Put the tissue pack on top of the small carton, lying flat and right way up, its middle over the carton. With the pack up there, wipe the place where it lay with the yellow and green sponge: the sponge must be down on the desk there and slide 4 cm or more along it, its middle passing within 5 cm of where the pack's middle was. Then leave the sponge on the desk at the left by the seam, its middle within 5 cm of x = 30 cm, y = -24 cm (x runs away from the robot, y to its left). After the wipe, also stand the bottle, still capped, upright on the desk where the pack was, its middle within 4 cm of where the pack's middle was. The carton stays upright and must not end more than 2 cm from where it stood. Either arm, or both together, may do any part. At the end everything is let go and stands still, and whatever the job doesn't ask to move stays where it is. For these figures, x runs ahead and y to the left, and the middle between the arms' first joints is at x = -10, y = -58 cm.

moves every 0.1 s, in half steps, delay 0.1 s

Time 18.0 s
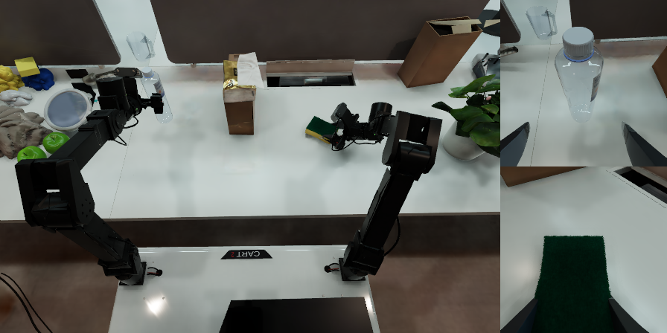C559 R565702410432557546556499583058 L415663412504553584600500495084

R492464488
R493486492
R496498495
R497498497
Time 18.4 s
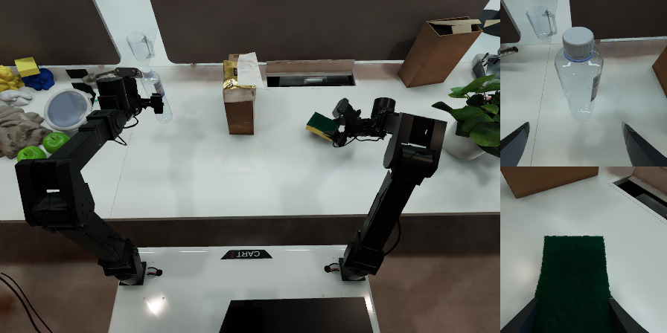C559 R564697409432557546556499583058 L415663412504553584600500495084

R497496497
R497496497
R497496497
R497498499
hold
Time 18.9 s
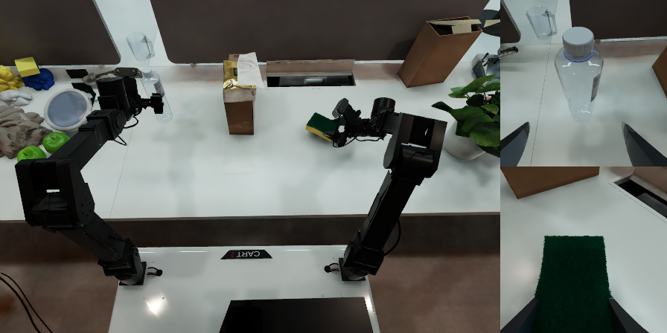C559 R564697408432557546556499583058 L415663412504553584600500495084

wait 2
R477500487
R456500475500502500490
R440500472
R442502473501506497490
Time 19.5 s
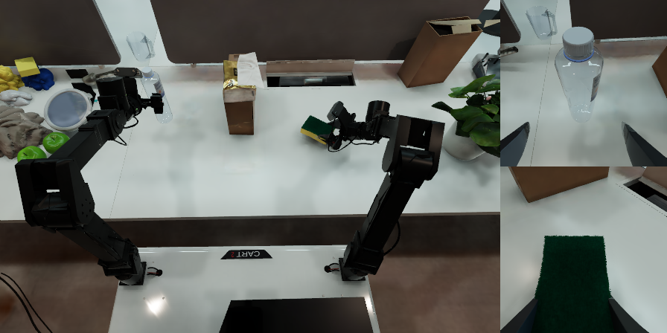C559 R557697404431557545555501583058 L415663412504553584600500495084

R444504472501508497490
R443502475501510497490
R444502477503510497490
R444502477503508497490
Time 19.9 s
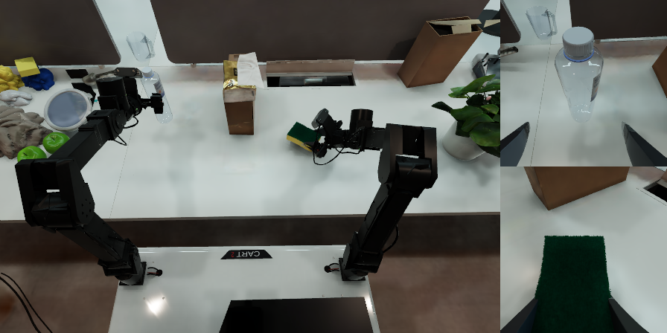C559 R546697397432557546557502582058 L415663412504553584600500495084

R443502475503508497490
R443502475503510497490
R444500477503510497490
R444500479504510499490
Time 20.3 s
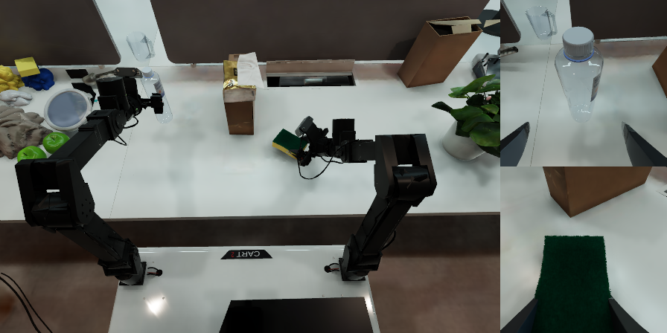C559 R532698389433558547559502581058 L415663412504553584600500495084

R444500479504510499490
R444500477504510499490
R444500477504510499490
R444500477504512499490
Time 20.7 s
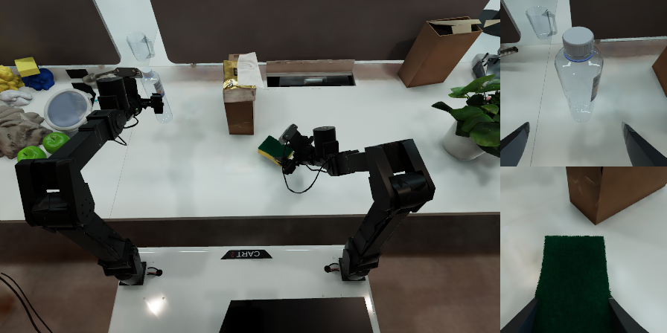C559 R519698382434558549560502580058 L415663412504553584600500495084

R444498479504512499490
R442498479504512499490
R442502479504510501490
R442506479504510501490
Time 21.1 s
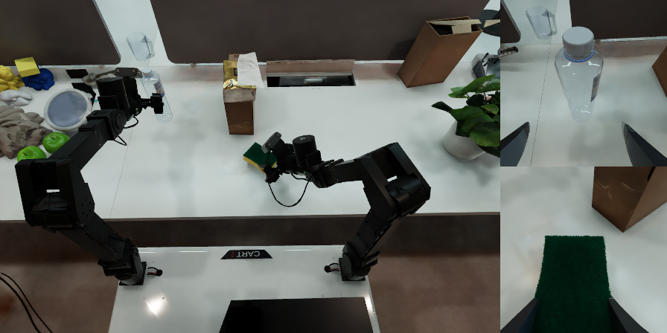C559 R507699375436558550562501578058 L415663412504553584600500495084

R446520491504510499490
R449532500504508499490
R450536508504506501490
R446528514507504502490
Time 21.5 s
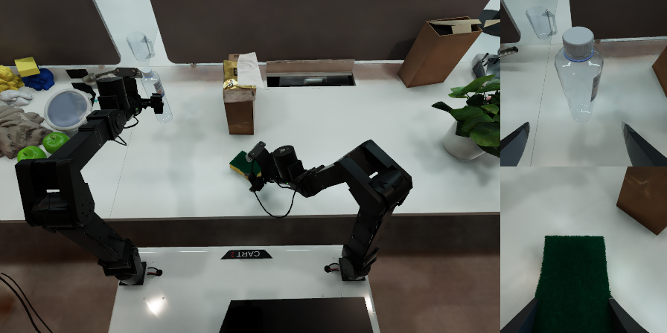C559 R496704370437559550563501577058 L415663412504553584600500495084

R437514513506502500490
R433508508502500499490
R433508502499498498490
R435512501499498496490
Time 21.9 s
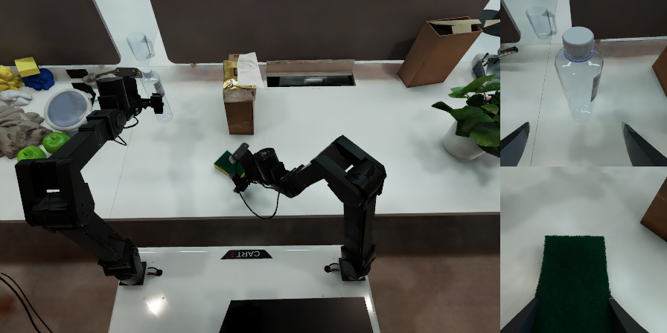C559 R482706372434556551561500579058 L415663412504553584600500495084

R433510502
R432510504501500496490
R433510508501500496490
R435510514499500496490
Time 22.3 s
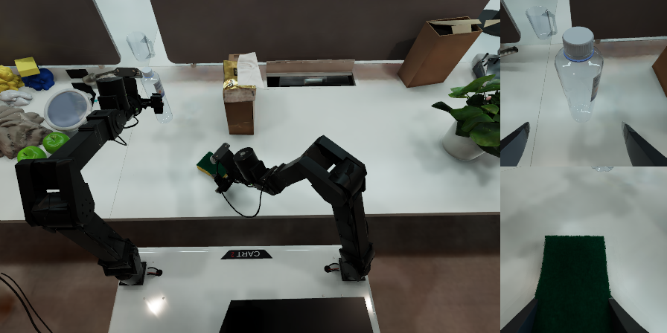C559 R468706371433556548558500581058 L415663412504553584600500495084

R436508517499500496490
R435508520
R435510520501502496490
R435510520501502496490
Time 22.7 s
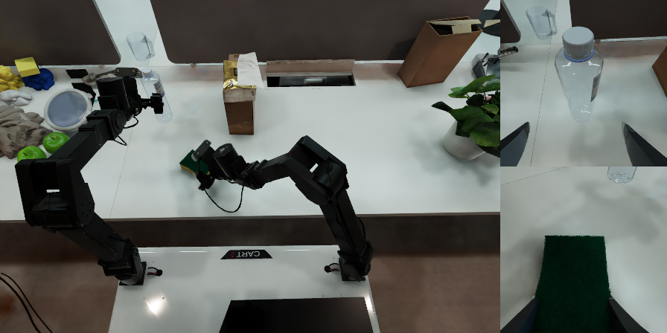C559 R453705374431557545556501583058 L415663412504553584600500495084

R436510522501500496490
R436508522
R436508522501502496490
R434508522501502496490
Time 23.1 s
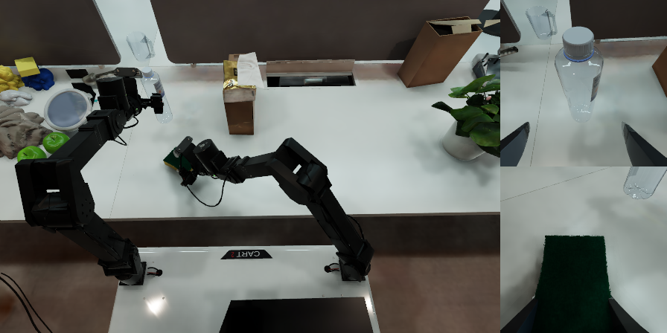C559 R439705377430557544554501584058 L415663412504553584600500495084

R436510522501500496490
R436510524
R442510522
R451510517501502497490
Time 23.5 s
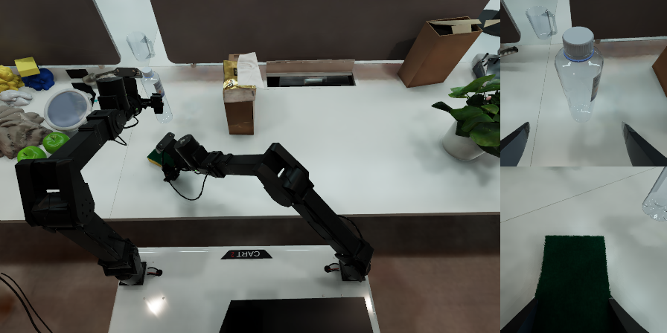C559 R427705380430557542552501585058 L415663412504553584600500495084

R461510515
R479508513
R485508511
R483504512
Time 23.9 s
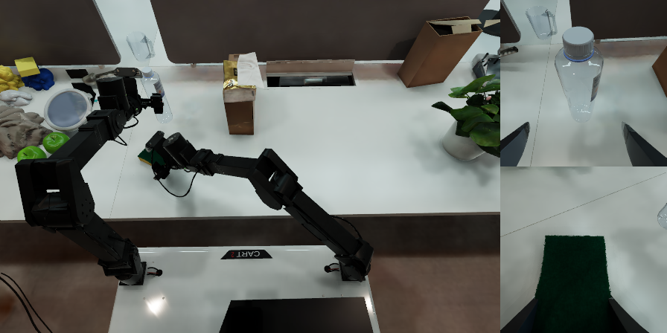C559 R418706382429558541551501586058 L415663412504553584600500495084

R481506513503502497490
R485506511
R489506510
R489506510
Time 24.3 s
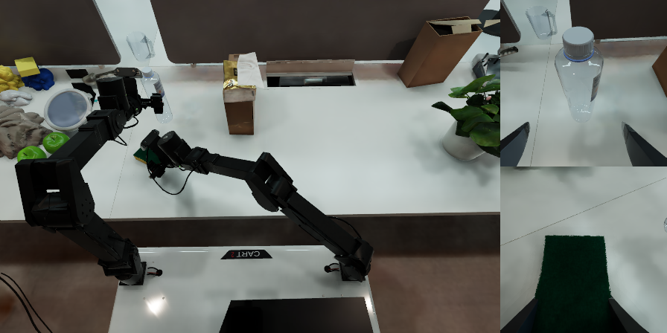C559 R414706383429558541551501586058 L415663412504553584600500495084

R489506510
R489506510
R494506508
R501506508
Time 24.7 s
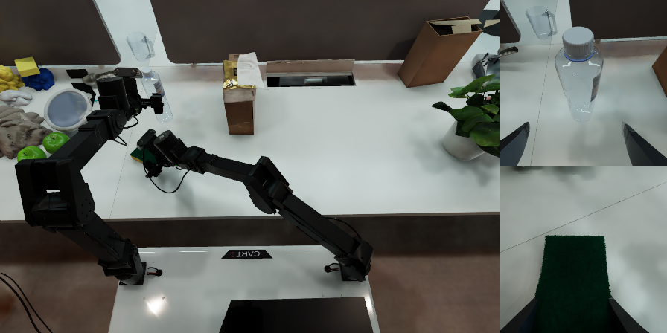C559 R412706383429558540550501586058 L415663412504553584600500495084

R503504508
R503504508
R503504508
R503504508
R503504508
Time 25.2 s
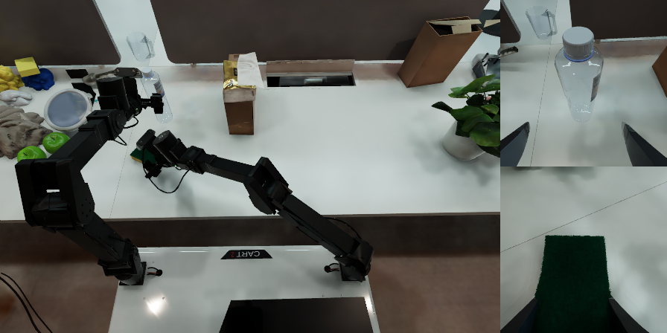C559 R411706383430558541551501586058 L415663412504553584600500495084

R503502508
R502502506
R502502506
R501502504
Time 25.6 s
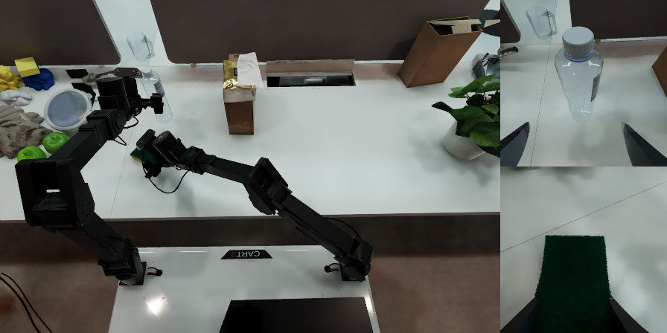C559 R411706384430558542551500586058 L415663412504553584600500495084

hold
hold
hold
R503502501500500500528
R502502499500500500528
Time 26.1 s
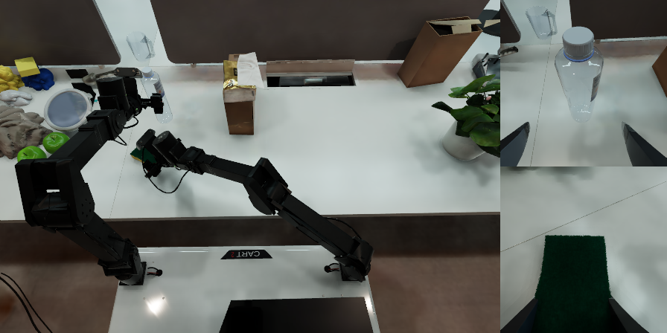C559 R411706384430558542552500586062 L415663412504553584600500495084

R499500498498498501520
R496492499
R495492497
R497496497
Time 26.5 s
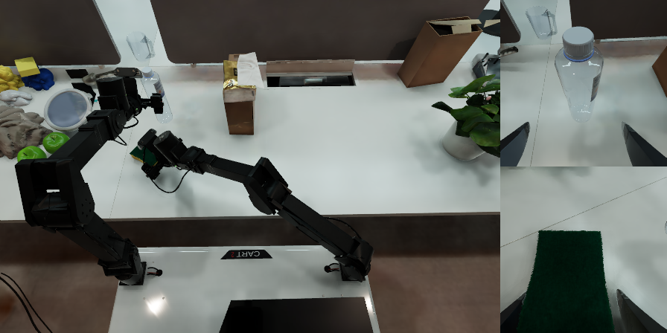C559 R412707385431559543552499585084 L415663412504553584600500495084

R497496497
R516486486
R535478478
R544458474
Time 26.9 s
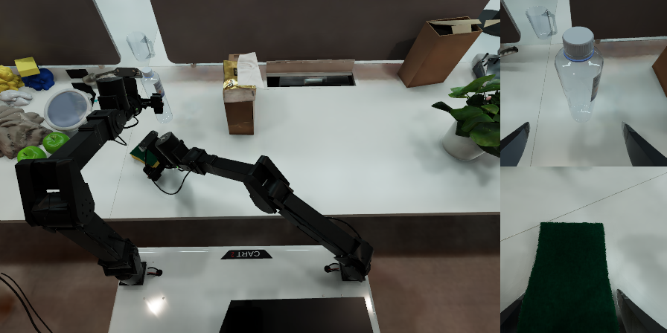C559 R415708383432560541552500585084 L415663412504553584600500495084

R544448474504500505500
R550452479504502507500
R555460481504502507500
R561470486504504505500 L501512516510502499500
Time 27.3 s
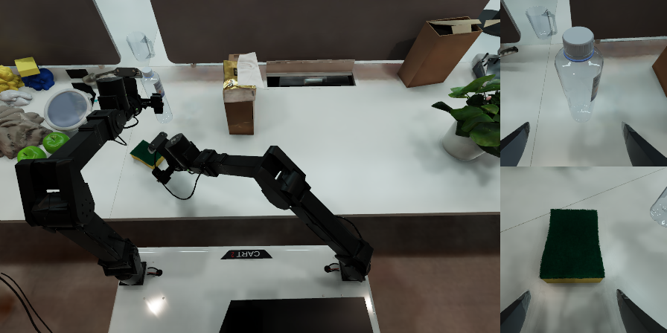C559 R425702377431560541552500585084 L415663412504553584600500495084

R561472488504504505500 L504524530520502497500
R563474491504504507500 L507534546531502498500
R563474491504504507500 L509528556537502498500
R562476490504504505500 L509516563531502498500
